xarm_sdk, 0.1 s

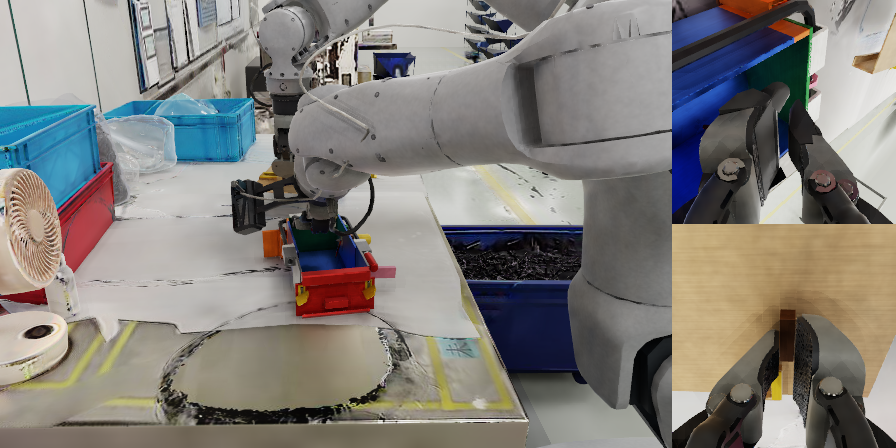R 508 -215 88, -1 -1 -100, 17 99 -1, 8. L 467 -29 80, 13 -74 -67, 12 -66 75, 0. Camera 447 791 400, -2 -93 -38, -100 2 0
right.set_servo_cartesian([508.1, -214.7, 87.7, -179.4, -0.3, 170.2])
right.set_gripper_position(54)
left.set_servo_cartesian([466.9, -29.5, 79.9, 131.7, 0.1, 9.9])
left.set_gripper_position(0)

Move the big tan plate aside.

right.set_servo_cartesian([486.2, -229.9, 93.8, -179.9, -0.5, 167.0])
right.set_gripper_position(0)
left.set_servo_cartesian([466.8, -29.5, 79.9, 131.7, 0.1, 9.9])
